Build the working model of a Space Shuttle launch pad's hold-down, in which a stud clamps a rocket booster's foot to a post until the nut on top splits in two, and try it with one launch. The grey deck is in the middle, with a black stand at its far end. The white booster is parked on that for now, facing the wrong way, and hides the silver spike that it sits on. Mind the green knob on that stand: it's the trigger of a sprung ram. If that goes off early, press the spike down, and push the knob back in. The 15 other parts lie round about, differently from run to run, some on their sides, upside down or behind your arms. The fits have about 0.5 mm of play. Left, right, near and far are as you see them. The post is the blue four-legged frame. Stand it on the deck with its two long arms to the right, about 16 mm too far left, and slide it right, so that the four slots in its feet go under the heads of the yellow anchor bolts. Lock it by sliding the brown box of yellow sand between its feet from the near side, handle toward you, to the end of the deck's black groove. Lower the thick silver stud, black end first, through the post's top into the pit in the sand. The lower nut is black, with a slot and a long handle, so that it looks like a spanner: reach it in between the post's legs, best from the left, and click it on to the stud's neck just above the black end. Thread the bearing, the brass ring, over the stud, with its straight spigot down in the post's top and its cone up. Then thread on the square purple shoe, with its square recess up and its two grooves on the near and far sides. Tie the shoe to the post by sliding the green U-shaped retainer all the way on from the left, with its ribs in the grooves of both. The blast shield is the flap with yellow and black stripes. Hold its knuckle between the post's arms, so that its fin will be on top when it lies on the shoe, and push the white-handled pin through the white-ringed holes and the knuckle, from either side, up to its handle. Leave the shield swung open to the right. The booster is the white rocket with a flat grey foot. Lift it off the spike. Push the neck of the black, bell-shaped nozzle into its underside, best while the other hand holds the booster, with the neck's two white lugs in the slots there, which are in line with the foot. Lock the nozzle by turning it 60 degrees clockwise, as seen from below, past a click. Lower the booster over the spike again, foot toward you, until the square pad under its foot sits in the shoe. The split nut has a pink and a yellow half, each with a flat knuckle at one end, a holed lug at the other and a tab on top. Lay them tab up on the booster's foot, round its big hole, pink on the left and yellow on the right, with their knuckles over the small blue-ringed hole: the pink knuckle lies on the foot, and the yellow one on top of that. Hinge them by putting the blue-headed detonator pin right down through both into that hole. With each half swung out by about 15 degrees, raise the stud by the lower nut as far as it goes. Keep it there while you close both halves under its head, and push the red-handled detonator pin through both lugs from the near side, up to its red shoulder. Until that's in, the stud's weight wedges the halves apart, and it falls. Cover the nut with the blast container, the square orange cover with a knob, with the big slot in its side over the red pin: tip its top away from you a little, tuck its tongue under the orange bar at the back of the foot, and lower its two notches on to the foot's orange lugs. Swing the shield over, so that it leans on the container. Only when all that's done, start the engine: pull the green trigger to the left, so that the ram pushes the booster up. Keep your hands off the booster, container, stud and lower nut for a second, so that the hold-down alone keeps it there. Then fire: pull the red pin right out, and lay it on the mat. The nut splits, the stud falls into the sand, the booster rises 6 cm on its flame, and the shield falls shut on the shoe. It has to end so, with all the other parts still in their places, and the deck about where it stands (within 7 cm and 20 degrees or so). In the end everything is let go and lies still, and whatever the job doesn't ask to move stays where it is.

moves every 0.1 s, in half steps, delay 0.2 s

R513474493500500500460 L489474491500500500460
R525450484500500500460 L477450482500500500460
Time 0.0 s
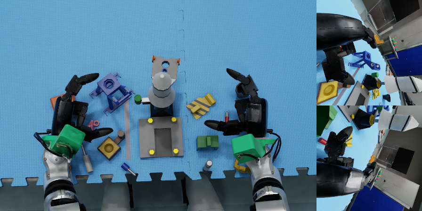C573 R532728327413512547532443576105e553710260 L470732324589529535524537410104e457707258

R531438486503492488465 L475436482505510510466
R525448492502482478480 L481446487506520523481
R527468490498478468491 L481468483504526530491
R523480484496478468500 L484478479502526530500
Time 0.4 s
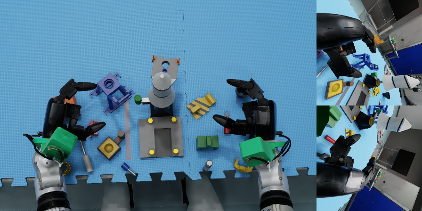C573 R535723323412518543526443577067e557714250 L467726321589534532519538409068e454711249

R521484482496476468500 L484482479502528530500
R523482482496478468500 L482480479504528532500
R527482482496478468500 L480480478504528532500
R527482482496478468500 L480482476504526532500
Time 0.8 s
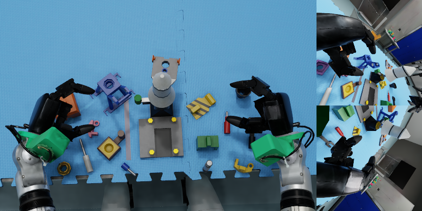C573 R539720321412538529501441581062e565711249 L464723317585550518496540408063e448708249

R525482482496478470500 L482482477504526532500
R527478484496478470500 L478482478504524532500
R525476486498478470500 L480480478504526532500
R527476488498478468500 L478478478504526532500
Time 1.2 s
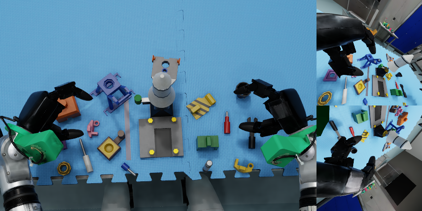C573 R543718317419557514477447582062e572706249 L461720313575566504472537411063e444703250

R525476486498476468500 L480482478504526532500
R527476486500478468500 L478482478504526532500
R527478484498478470500 L478482478504526532500
R527476484498478470500 L476480478504524532500
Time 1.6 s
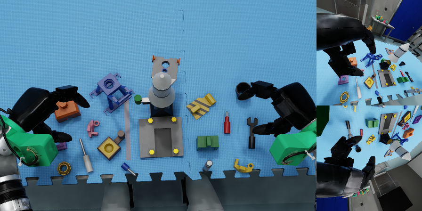C573 R546716313432574500453457577062e576701251 L458717309560580493450530419063e440699251

R521478492501486482500 L483486485502514520500
R519482493501488484500 L485486487503514516500
R518482495501490484500 L485484489505514516500
R520478496501490482500 L483482489505514518500
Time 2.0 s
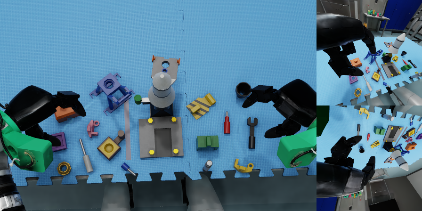C573 R549715310446584490438468571062e579696253 L455715306545588486436521427063e438695253

R514482499501494490500 L488488493503508510500
R514480499503494490500 L492488497
R514480499503492488500 L494490502
R518478497503490484500 L494490502
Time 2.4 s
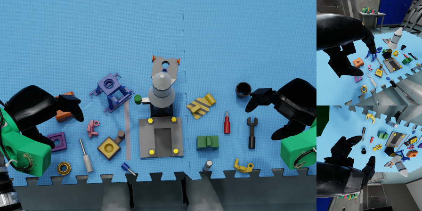C573 R551714308457589484429477566062e580693254 L453714304533593483427514433063e438693253

R516480497503492486500 L496490504
R514484499502496494500 L496490504
R508484503 L496490504
R506484506 L496490504
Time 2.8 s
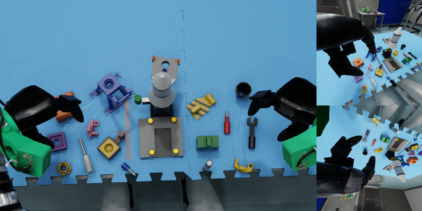C573 R553713307467593481422485561062e581691255 L453714303533593483426514434063e438693254

R505484508504504504500 L496490504
R505484508504504504500 L496490504
R505484508506504504500 L494490504
R505484508506504504500 L496490504
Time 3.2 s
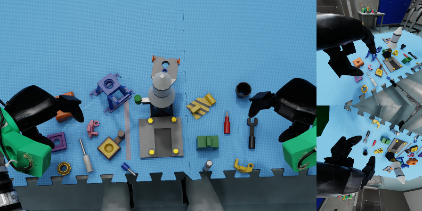C573 R553714306469593480421486560062e581690255 L453714303533593483426514434063e438693254

R505482508506504504500 L496492502
R505484508506504504500 L498494502
R505484508506504504500 L498494502
R505484508506504504500 L498494502
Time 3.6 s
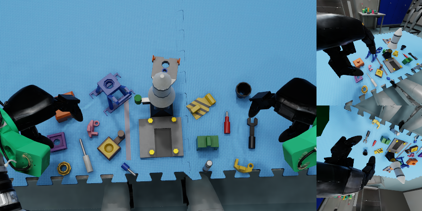C573 R553714306469593480421486560062e581690256 L453714304533593484427515433063e438692254

R505484508504504504500 L498494502
R505482508504506504500 L498494502
R506484506504504502500 L498494502
R506486504504504502500 L498494502
R506488504 L498496500
R504488504
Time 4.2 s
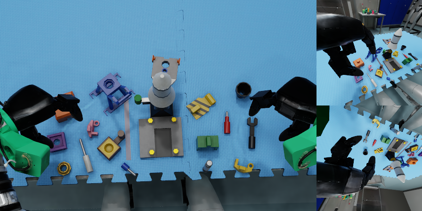C573 R553713307468593480422486560062e581690256 L453713304534593484427515433063e438692254

R506490504
R506490504
R506490504
R506490504
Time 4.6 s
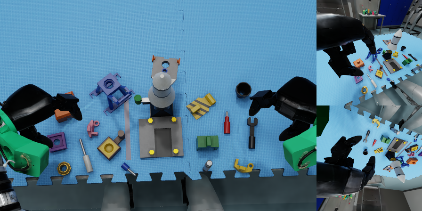C573 R553713307468593481422486560062e581690256 L453713304534593485427516433063e437692254

R506490504
R506490504
R506490504
R504492504
R502494502
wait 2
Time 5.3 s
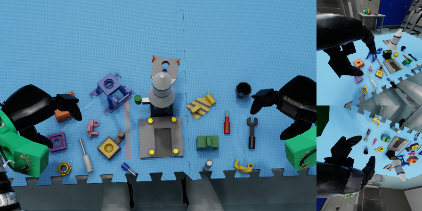C573 R554712307467593482422484561062e581690256 L453713304534593485427516433063e437692253

hold
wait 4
L510506507507502515476
L517512515512504531476
L521518518519506542483
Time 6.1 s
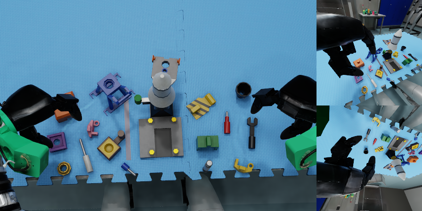C573 R554711307467593482423484561062e581690255 L453713304534593485427516433060e437693253

L521520518521508542494
L521520516523512540500
L521518516525514538500
L519516515527516536500
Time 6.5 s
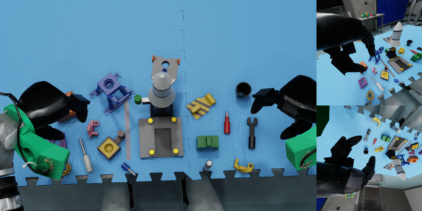C573 R554711307467593482423484561062e581690255 L456715307513599495422508438040e437694252

L517516515529518536500
L517516513530522534500
L515516513528524532500
L515516511528526530500
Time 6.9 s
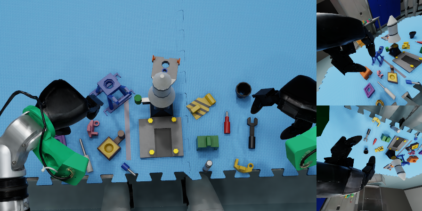C573 R554711307467593482423484561062e581690255 L459717310493599512416501446040e438695252

L515516511526528530500
L515514511528530528500
L513514513526530528500
L515514511524532526500
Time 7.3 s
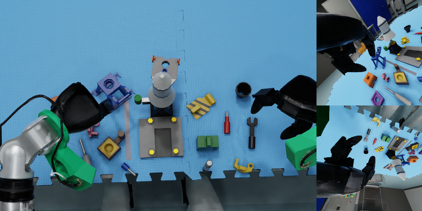C573 R554711307467593482423484561062e581690255 L462719312480593530409494460040e439696252

L513514511522534528500
L513512511522536526500
L513512511520538526500
L511514511518538525500
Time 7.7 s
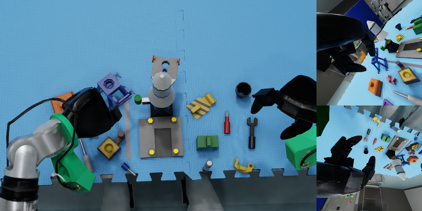C573 R554711307467593482423484561062e581690255 L465720314475584548404485476040e439696253

L511512513518538525500
L511514511516538525500
L509514511514538525500
L509512511510540525500
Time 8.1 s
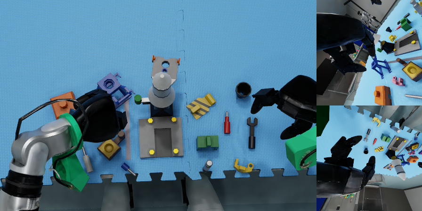C573 R554711307467593482423484561062e581690255 L468722315478575563403475497040e439694255

L507514513508540527500
L507512513508540525500
L505518510506540527500e500460524
L505516512504538526500e504452528
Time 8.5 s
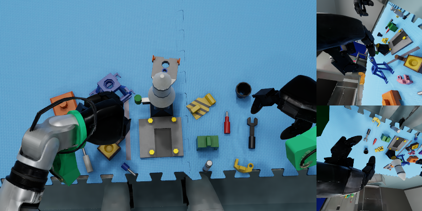C573 R554711307467593482423484561062e581690255 L470723317485569571408464516040e440691257

L507520511500540526500
L509522509496540526500
L501520510496538528500
L501518510494538528500
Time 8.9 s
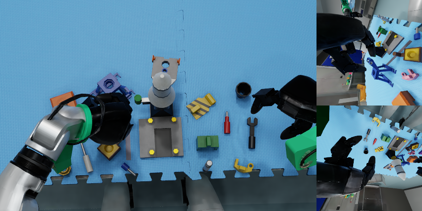C573 R554711307467593482423484561062e581690255 L473724318495565576420452536040e440683262

L501518510492538527500
L499520512494526522500
L489520515497512516500
L489518517499504510500
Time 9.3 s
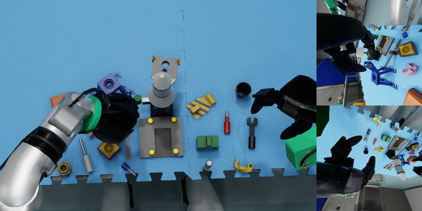C573 R554711307467593482423484561062e581690255 L476726319506568573441443558040e446675269

L490510521503502508500
L492508521503502508500
L493504519503502508500
L491500517504502506500e515488509
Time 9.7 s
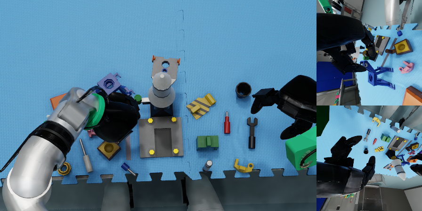C573 R554711307467593482423484561062e581690255 L476730320506570571446443562040e449675272

L491496513504502504500e510486507
L491498509
L493498508
L495496510504498504500
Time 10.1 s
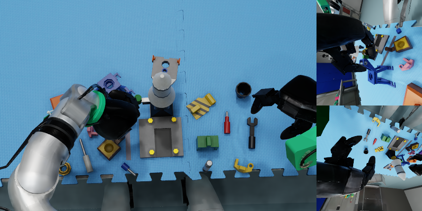C573 R554711307467593482423484561062e581690255 L476731322507570571448442562040e452674273

L495494510504498504500
L495494510504500504500
L495494508504500504500
L495494508504500504500
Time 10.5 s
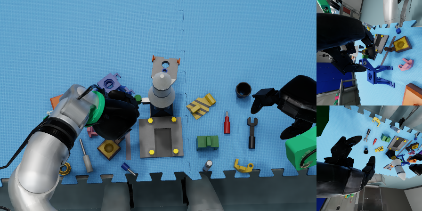C573 R554711307467593482423484561062e581690255 L475731322506570571447442562040e452674273

L495494508504500504500
L493494510504500504500
L493494510504498504500
L493494512504498504500
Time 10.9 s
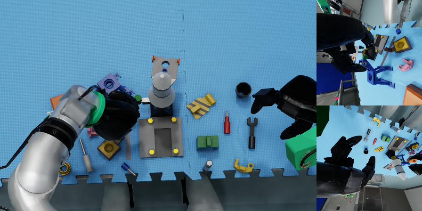C573 R554711307467593482423484561062e581690255 L476731322507571571447443563040e452674273

L495500518504498506500
L496506524504498506500
L492508525504498506500
L488508525504498506500
L486506521506498506500
L484506521506498506500
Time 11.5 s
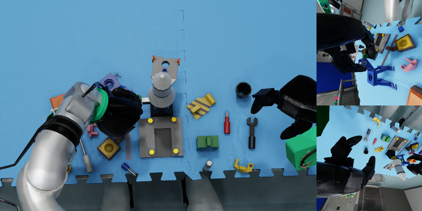C573 R554711307467593482423484561062e581690255 L477732324507571570447443563040e455676274

L487506519504500506500e529500510
L489506519503500508500e533502511
L487502515504498506500
L483498513504498506500
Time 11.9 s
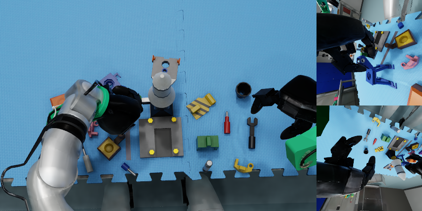C573 R554711307467593482423484561062e581690255 L477735326507571570447443563039e458677276

L487494511504500506500
L489496509504500506500
L489496509504500506500
L489496509504500506500
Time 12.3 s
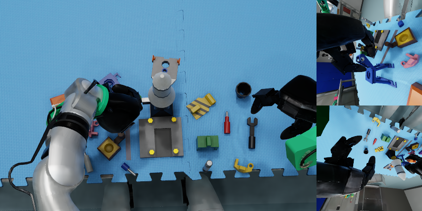C573 R554711307467593482423484561062e581690255 L477735326507571570447443563039e460678276

L489496509504498506500
L489496507504498506500
L489496507504500506500
L491496507504500506500
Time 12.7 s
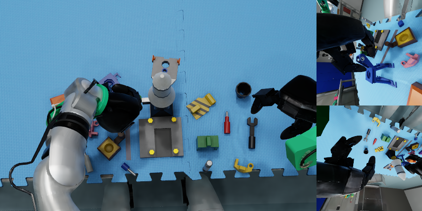C573 R554711307467593482423484561062e581690255 L477735327507571571447443562039e460678276

L489496509504500506500
L489496509504500506500
L489496507504500506500
L489496507504500506500
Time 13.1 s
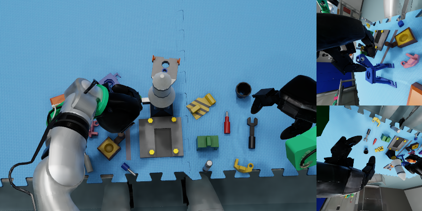C573 R554711307467593482423484561062e581690255 L477735326507571570447443563039e460678276

L489496507504500506500
L487494511505498508500
L485492515507498511500
L485492513507498511500
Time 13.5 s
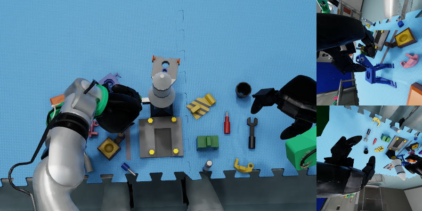C573 R554711307467593482423484561062e581690255 L477735326507571570447443563039e460678276

L485492511505500510500
L487492509503500508500
L489494511503500508500
L489492511505500508500
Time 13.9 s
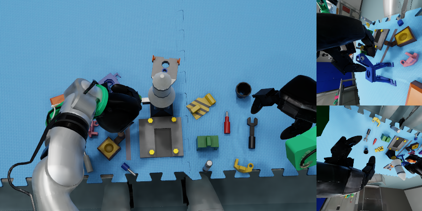C573 R554711307467593482423484561062e581690255 L476735327506570571447442562039e460678276

L489494509505500508500
L489494509503500508500
L489492509503500508500
L487492511503500508500
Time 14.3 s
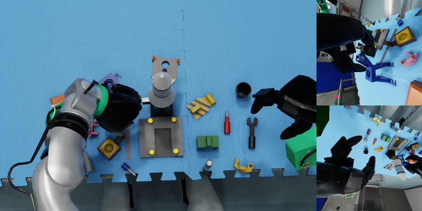C573 R554711307467593482423484561062e581690255 L476735327506570571447442562039e460678276

L485494509503500508500
L487492511505500508500
L487494509505500508500
L487494509505500508500
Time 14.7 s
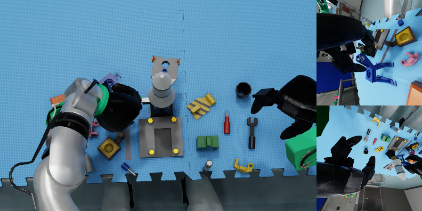C573 R554711307467593482423484561062e581690255 L477735327506570571447442562039e461678276

L489492511505500508500
L489492511506500506463
L489492511504500506463
L489492511506500506476
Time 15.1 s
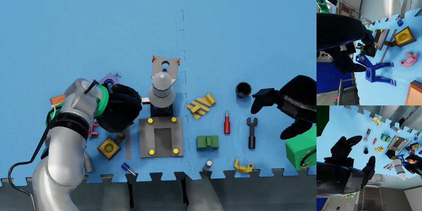C573 R554711307467593482423484561062e581690255 L476735327506570571447442562033e460678276

L487492511505500508491
L487494509503500508491
L489494509503500508490
L487494511505500508490
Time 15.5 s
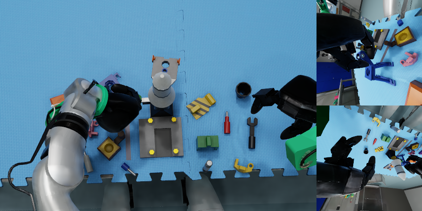C573 R554711307467593482423484561062e581690255 L476735327506570571447442562014e460678276

L487494509505500508490
L487494509505500508490
L487492509504500506490
L487492511504500506490
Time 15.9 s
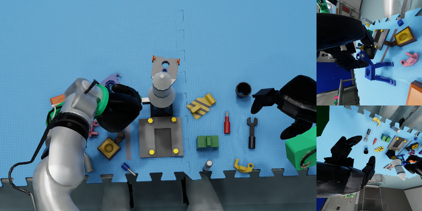C573 R554711307467593482423484561062e581690255 L476735327506570571447442562014e460678276

L487492511503500508490
L489494511505500508490
L487494509505500508490
L489494509505500508490
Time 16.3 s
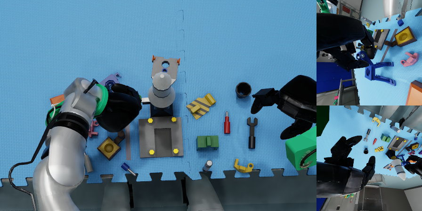C573 R554711307467593482423484561062e581690255 L476735327506570571447442562014e460678276

L489494509503500508490
L489492511503500508490
L489492511504500506490
L487492511505498508490
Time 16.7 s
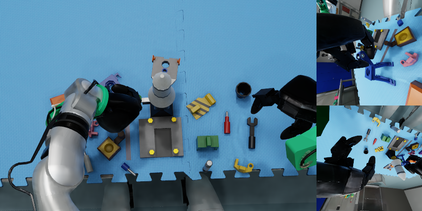C573 R554711307467593482423484561062e581690255 L477735327506570571447442562014e460678276

L487494509505498508490
L489494509505500508490
L489462509504500506490
L491434507
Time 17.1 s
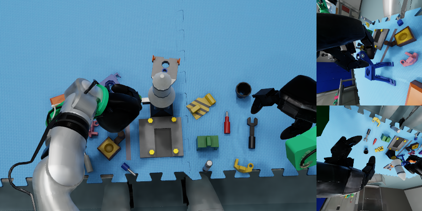C573 R554711307467593482423484561062e581690255 L476735327505570571447441562014e460677276

L498444506
L500476504
L495492508
L493492510
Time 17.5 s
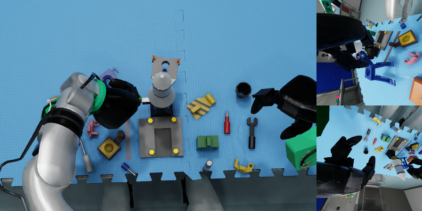C573 R554711307467593482423484561062e581690255 L476728327505570571448441562014e458672276

L493492510
L493492510
L493492512
L493492512
L493490512
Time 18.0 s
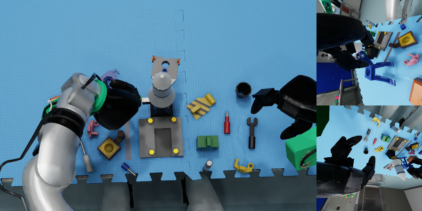C573 R554711307467593482423484561062e581690255 L476728326505570571448441562014e458672276

L491490509
L491492509
L493490512
L493490514506500504490
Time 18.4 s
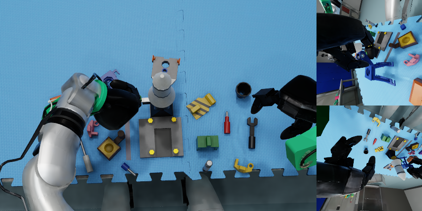C573 R554711307467593482423484561062e581690255 L476728326505571571448441562014e458672276

L493490512
L491490511504500504490
L493492512504500504490
L491490513506498504490
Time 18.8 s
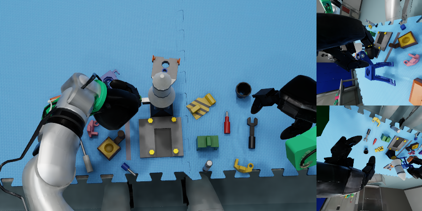C573 R554711307467593482423484561062e581690255 L476728326506571571448442563014e458672276

L489492511506498504490
L491492511506498504490
L493492512506500504490
L493492512506500504490
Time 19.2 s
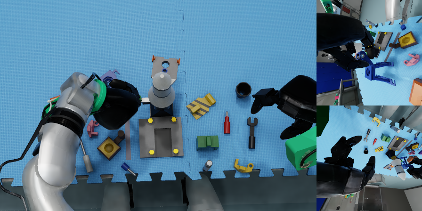C573 R554711307467593482423484561062e581690255 L476728326506571570448442563014e458672276

L458464497506496504490
L425436484504494504490
L412416469504492504490
L415418462502490506490
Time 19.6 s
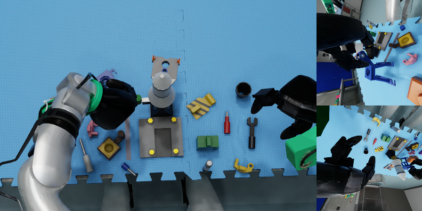C573 R554711307467593482423484561062e581690255 L475727326506570571447442562014e456671275

L443430452498478504490
L464438447498468502490
L494454449496460500490e476452452
L514466453498456500490e485462461
